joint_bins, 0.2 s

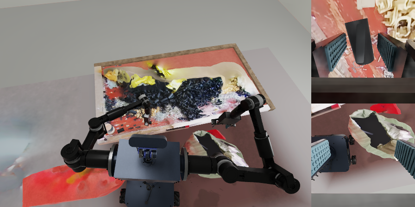R joints 33 -2 -113 103 118 27, 279 -464 367, 3 2 -100, -4 -100 -2, 84. L joints 17 97 -46 104 -80 48, 416 46 26, 0 0 -100, 98 -21 0, 45. Camera -129 -31 1429, 47 1 -88, 5 -100 1

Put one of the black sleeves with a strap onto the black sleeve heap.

128 128 128 128 128 128 255 129 128 129 128 129 127 80
